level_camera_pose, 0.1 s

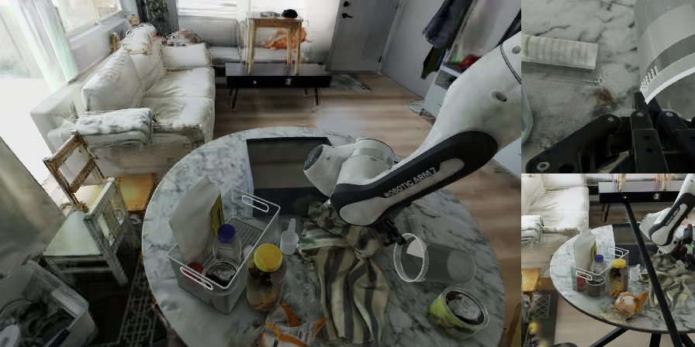R 395 531 411, 77 62 -15, -15 -5 -99, 5. Camera 585, 3 62 78, 100 -5 0
R599633353577562485485495401005

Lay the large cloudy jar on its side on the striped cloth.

R599632354578561488485499401045
